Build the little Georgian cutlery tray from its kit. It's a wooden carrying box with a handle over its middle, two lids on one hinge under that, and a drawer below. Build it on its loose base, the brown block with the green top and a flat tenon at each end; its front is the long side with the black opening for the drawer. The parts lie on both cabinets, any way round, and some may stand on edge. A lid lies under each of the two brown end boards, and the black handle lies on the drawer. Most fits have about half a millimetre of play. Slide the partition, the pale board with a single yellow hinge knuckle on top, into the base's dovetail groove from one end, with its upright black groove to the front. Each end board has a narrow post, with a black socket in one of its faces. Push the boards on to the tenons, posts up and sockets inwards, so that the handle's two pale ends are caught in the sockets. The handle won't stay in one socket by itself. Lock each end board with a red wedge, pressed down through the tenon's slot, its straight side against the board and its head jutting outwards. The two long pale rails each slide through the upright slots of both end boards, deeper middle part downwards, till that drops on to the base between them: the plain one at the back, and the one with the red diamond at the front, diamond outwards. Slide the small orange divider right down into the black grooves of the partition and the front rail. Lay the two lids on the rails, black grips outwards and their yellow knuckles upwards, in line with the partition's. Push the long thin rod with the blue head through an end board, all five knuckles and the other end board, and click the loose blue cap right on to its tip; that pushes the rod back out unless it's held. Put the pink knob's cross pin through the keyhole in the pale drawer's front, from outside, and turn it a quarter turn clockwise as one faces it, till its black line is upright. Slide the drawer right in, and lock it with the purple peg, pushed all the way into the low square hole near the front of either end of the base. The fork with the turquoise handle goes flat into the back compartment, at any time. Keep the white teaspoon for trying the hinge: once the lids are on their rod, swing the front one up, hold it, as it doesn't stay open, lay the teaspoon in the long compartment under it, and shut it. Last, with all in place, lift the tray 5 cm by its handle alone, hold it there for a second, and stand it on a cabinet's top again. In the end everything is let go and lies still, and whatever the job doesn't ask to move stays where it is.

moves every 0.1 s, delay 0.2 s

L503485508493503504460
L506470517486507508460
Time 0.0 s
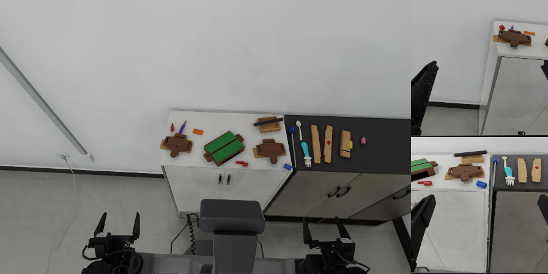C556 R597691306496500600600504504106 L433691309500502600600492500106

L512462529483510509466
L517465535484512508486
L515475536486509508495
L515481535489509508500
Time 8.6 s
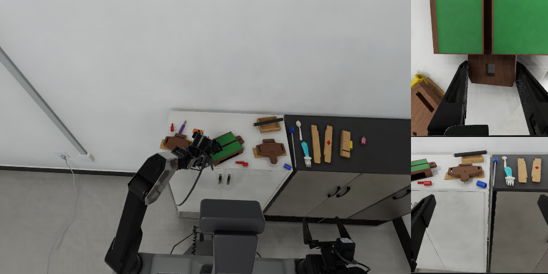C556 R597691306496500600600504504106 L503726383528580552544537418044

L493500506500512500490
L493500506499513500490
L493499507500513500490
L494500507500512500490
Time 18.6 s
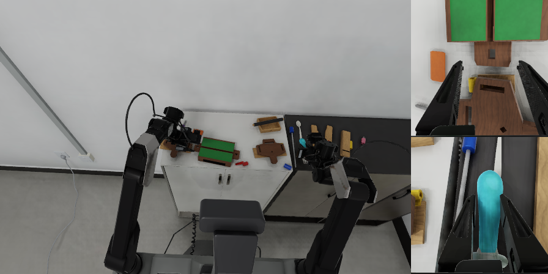C556 R612721397497550586600501503026 L491717392556580521481537409056

R460494500500487500490
R459494500500486500490
R459495500500486500490
R460496500500486500490
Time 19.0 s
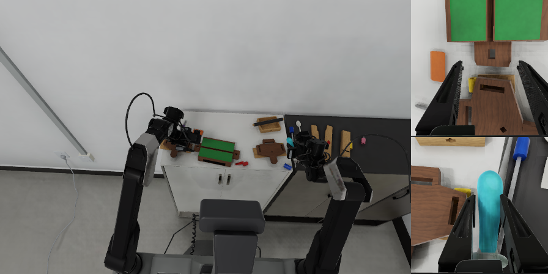C556 R597720397482551584598501520026 L491717392556580521481537409056

R460495500501486500490
R459496499500486500490
R460497499500486500490
R459497499500486501490
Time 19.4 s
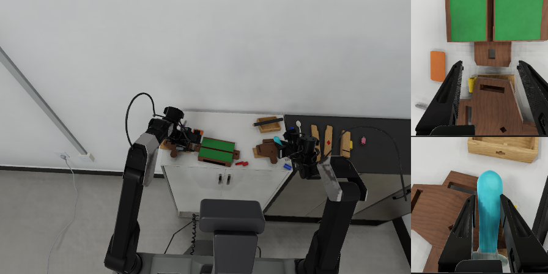C556 R582718397468550580593500537026 L491717392556580521481537409056

R459497499500486501490
R460497499500487500490
R460497499500487500490
R459497498500486500490
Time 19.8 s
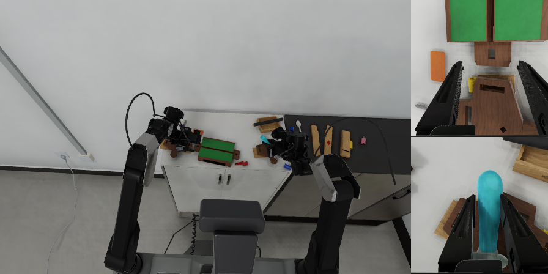C556 R568716397453550573585501553026 L491717392556580521481537409056

R460497498499486500490
R459497499499486500490
R459497499500486500490
R460498499500486500490
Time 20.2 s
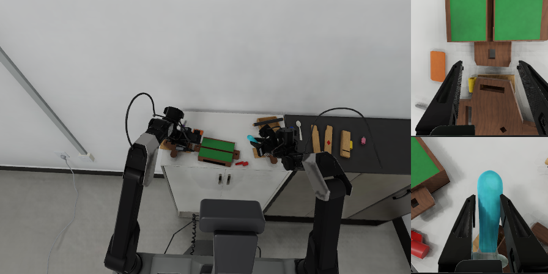C556 R553715397441550564574501567026 L491717392556580521481537409056

R460499498499486500490
R460499498499486500490
R460499498500487501490
R460499498500487501490
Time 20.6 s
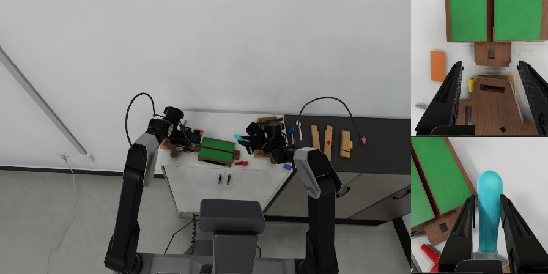C556 R538713397431550552560501580026 L491717392556580521481537409056

R459500498499486500490
R460500498499486500490
R463501499500487500490
R469502499499489500490
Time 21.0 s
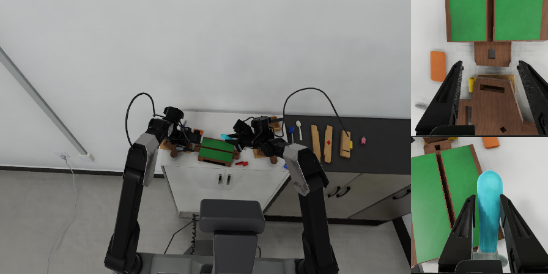C556 R524711397423550539545501589026 L491717392556580521481537409056

R474503499499491500490
R479503499499493500490
R483503498499494500490
R486502498500495500490
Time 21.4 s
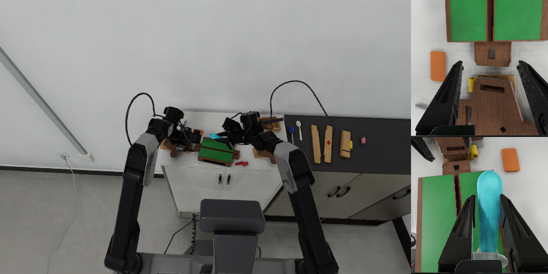C556 R513710397418550528533501594026 L491717392556580521481537409056

R491502499
R496505499
R499508499
R500509499
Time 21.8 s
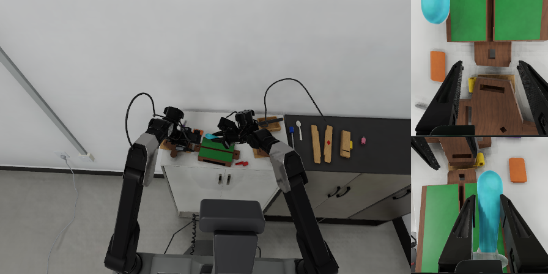C556 R509710397417550525529500596026 L491717392556580521481537409056

R501510499
R501510499
R501507500
R501504500
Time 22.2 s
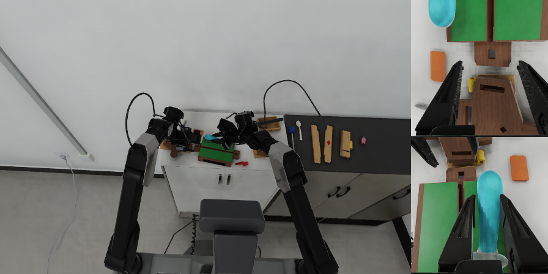C556 R508713397417549525528500596026 L491717392556580521481537409056

hold
hold
hold
R501505499
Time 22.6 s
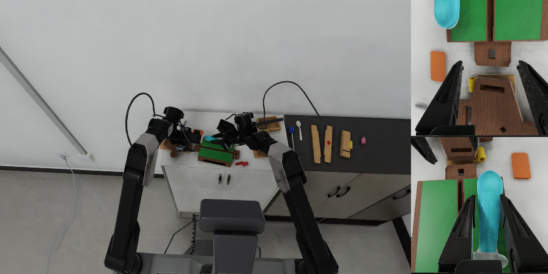C556 R508714397417550524528500596026 L491717392556580521481537409056

R501508500
R500510499499501499490
R500509500
R501509500
R501509501
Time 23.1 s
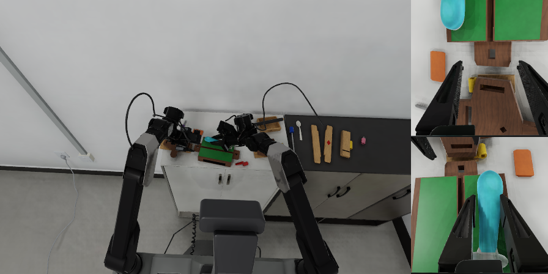C556 R508716397417550524528500596026 L491717392556580521481537409056

R501508500
R501506500
R501503500
hold
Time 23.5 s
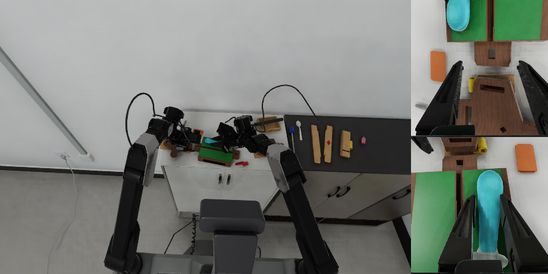C556 R508719397417550524528500596026 L491717392556580521481537409056

hold
R502498500500500500514
R504495499500500500510
R513486496499501500508
R521476494
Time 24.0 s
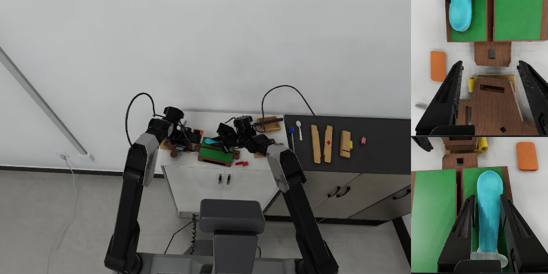C556 R508720397417550524528501596031 L491717392556580521481537409056

R533477495498509498500
R540484495496516496500
R528490494497512497500
R527491493497512497514
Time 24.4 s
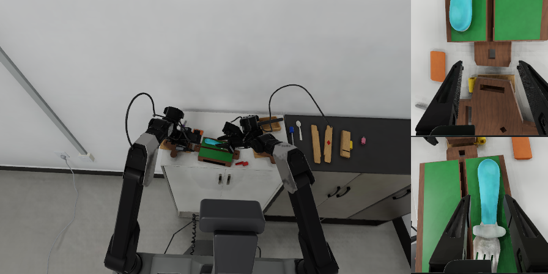C556 R516716394420553528535504594036 L491717392556580521481537409056

R532495493496516495514
R539498490494518494508
R539496490495518495500
R540496489495518495500
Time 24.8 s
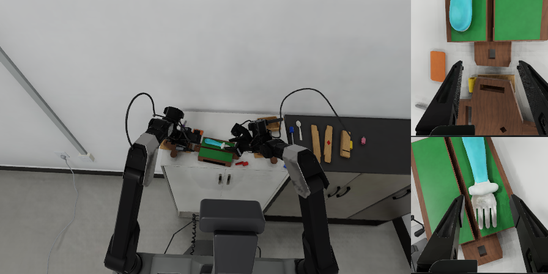C556 R528716391430561539553507584049 L491717392556580521481537409056

R540497488494518494500
R539497489494518494500
R539496489494518495500
R539498489494519495500
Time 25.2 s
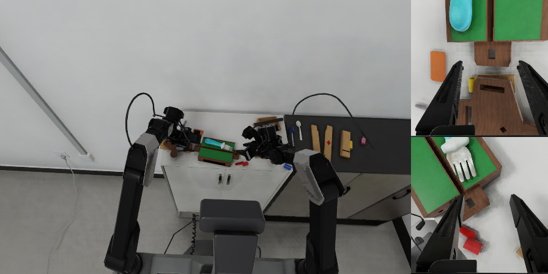C556 R542716387447569549573509568049 L491717392556580521481537409056

R540498489494519494500
R539499489494518494500
R539499489494518494500
R525498493496511497500
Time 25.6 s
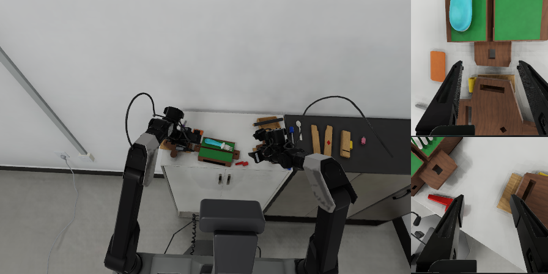C556 R556717382465577553588508546049 L491717392556580521481537409056

R522498494497510497500 L499499500499502496500
R523500494496511496500 L497498500498503493500
R524501492496511496500 L495498502498503494500
R516499495498507498500 L496501501499502497500
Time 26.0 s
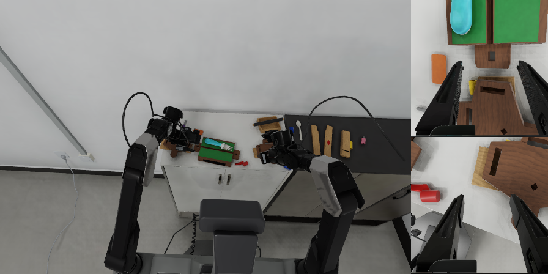C556 R566717379479582553595505530049 L491716392559578519480537409056

R514499496498506499500
R514499497498507498500
R514500497498506498500
R511499498499505498500
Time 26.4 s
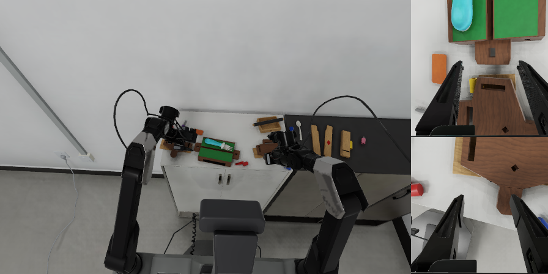C556 R572717377487585552598504520049 L490716392562576517480537409056

R511499498499505499500
R510499498499505499500
R511499498498505499500
R510499498498504498500
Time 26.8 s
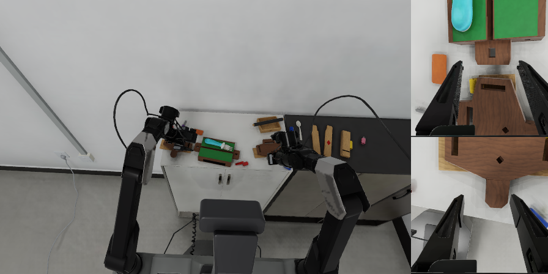C556 R576717377491586551599502513049 L490716392563576517480537409056

R507499499499503499500
R503498501
R502498501
R502498501
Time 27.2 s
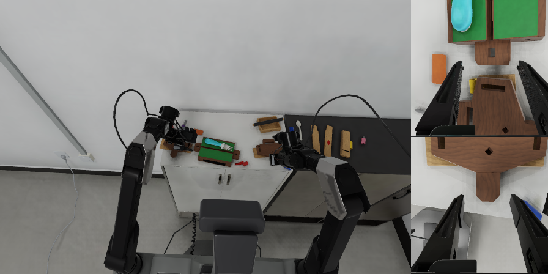C556 R578718375495587549600501510049 L490716392563576517480537409056

R502498501
R502499500
hold
hold
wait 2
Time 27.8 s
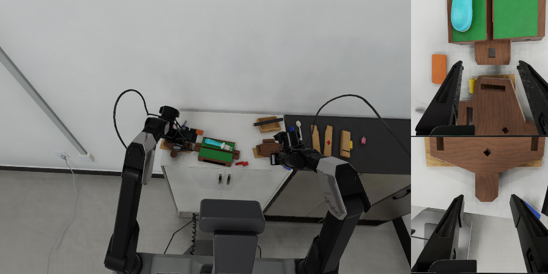C556 R579717375495587549600501509049 L490716392563576517480537409056

L504508501
L507514502
L508517500
L508516499
L507511499
L505509500
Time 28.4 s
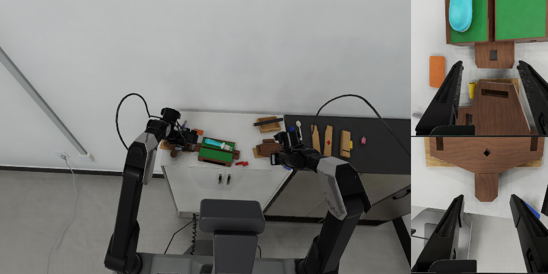C556 R579717375495587549600501509049 L491720393563576518480538410056

L505508500
L505509500
L505509500
L505509500
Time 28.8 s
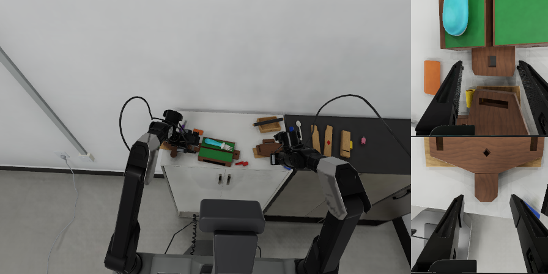C556 R579717375495587549600501509049 L493723394563575518480538410056

L504506499
L502504499499499501460
L501502499499499501460
L502501500500500500460
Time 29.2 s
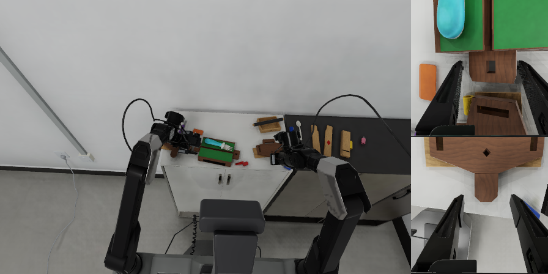C556 R579717375495587549600501509049 L494725394563576517480537410050

L502501500500500500460
L502501499500500500460
L502501499
L501501500
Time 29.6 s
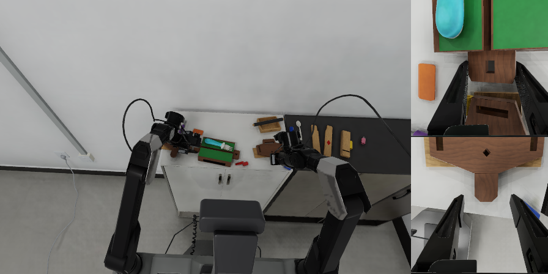C556 R579717375495587549600501509049 L494726394563576517480537409044

hold
hold
L501500505
L501500510
L500500511
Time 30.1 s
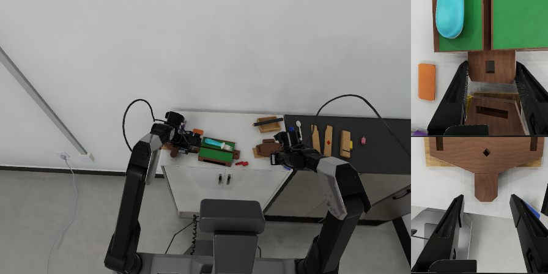C556 R579717375495587549600501509049 L494726394563576517480537409044

L498500508
L498500508
L498500509
L498500509
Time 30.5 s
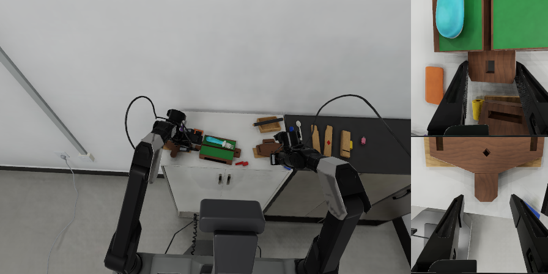C556 R579717375495587549600501509049 L495725397563576517479538410044

L498500509
L498500508
L497500505
L496500503
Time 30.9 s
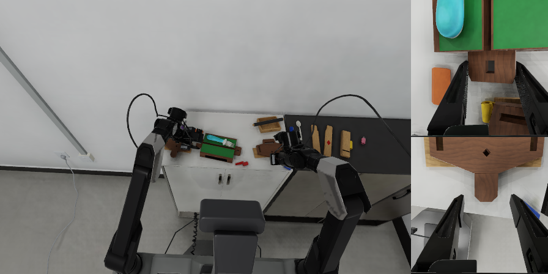C556 R579717375495587549600501509049 L496725400563576517479538410044

L496500502
L496500502
L496500502
L496500502
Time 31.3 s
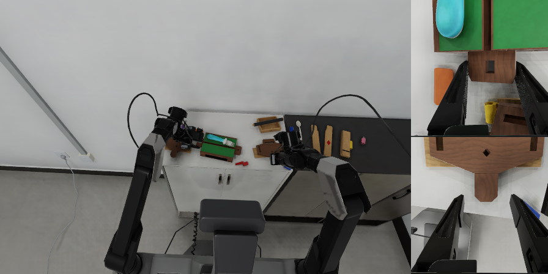C556 R579717375495587549600501509049 L497725400563576517479538410044

L497500501
L497500501
L497500501
L497500501
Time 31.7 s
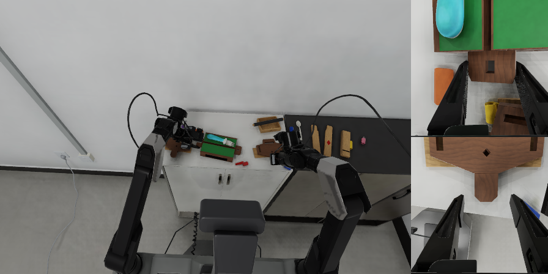C556 R579717375495587549600501509049 L496725400563576517479538410044

L498500501
L498500500
hold
hold
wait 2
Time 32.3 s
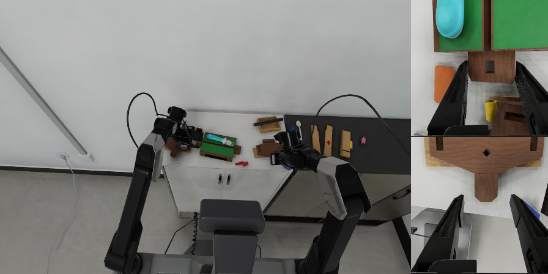C556 R579717375495587549600501509049 L496725400563576517479538410044

R500508503
R499515504
R499518505
R500520502
R500515502
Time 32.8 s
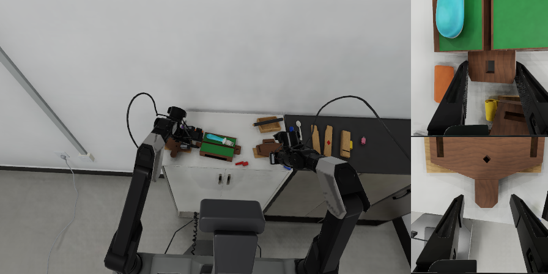C556 R578719377495586551600501509049 L496725400563576517480538410044

R500512501
R500510501
R500510501
R500511502
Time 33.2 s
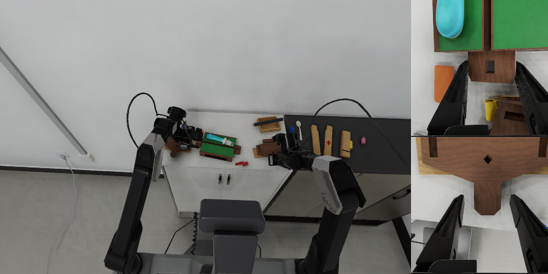C556 R578723378495586550600501508049 L496725400563576517480538410044

R500511502
R500509501
R500506499499499500460
R500503499499499500460
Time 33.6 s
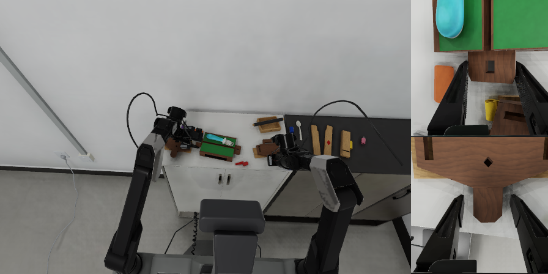C556 R578726379495586550600501508049 L496725400563576517480538410044

R500502499499499500464
R500502500499499500472
R500502500500500500472
R500502499499500500472
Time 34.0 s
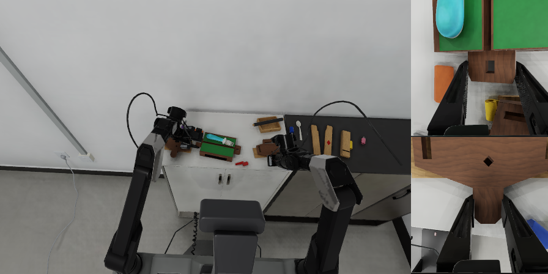C556 R578726379495586550600501509028 L496725400563576517480538410044

hold
hold
R500502499
R500502499
R500502499
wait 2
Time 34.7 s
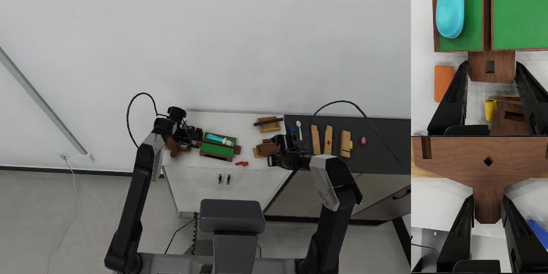C556 R578726379495587550600501509028 L496725400563576517480538410044

R498485500500501501490
R496469500499502502490
R492469499495506506490
R489472503495510510490
R489479504493512511490
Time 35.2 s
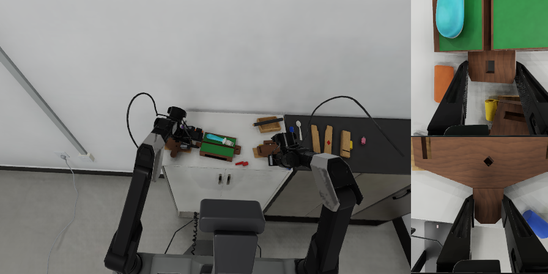C556 R578724377495590544600503505028 L496725400563576517480538410044

R491485503492513511490
R490487503492512511490
R490486502492512511490
R490486502492512511490
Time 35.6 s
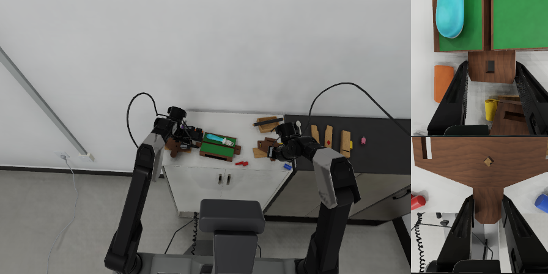C556 R574717377487593534597518486028 L496725400563576517480538410044

R491486503492512511490
R491487503492512511490
R491487503492513511490
R491487502492513511490
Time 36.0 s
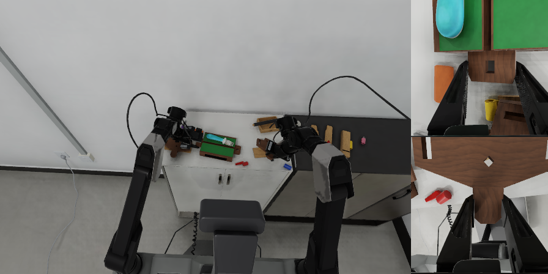C556 R570713376477594524589530466028 L496725400563576517480538410044

R490487502492512511490
R491487502492512511490
R491487502492512511490
R491487502492513511490
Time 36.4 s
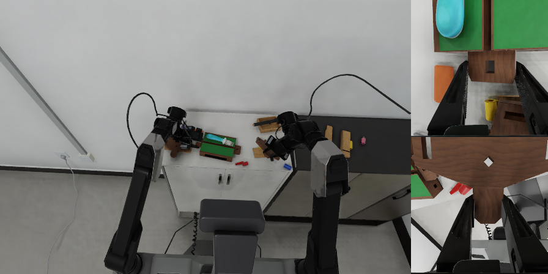C556 R566710376466593516576537446028 L496725400563576517480538410044

R491487502492513511490
R491487502492512511490
R491488503492512511490
R491489503492512511490
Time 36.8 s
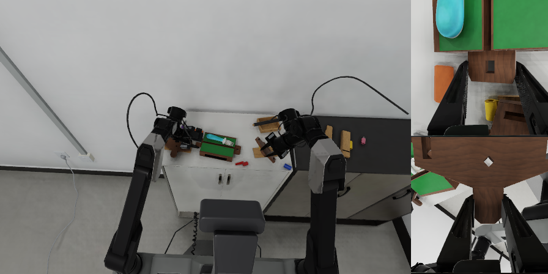C556 R562706376454588510558539428028 L496725400563576517480538410044

R491489503492512511490
R491488503493512511490
R491487503493512511490
R491488504493512511490
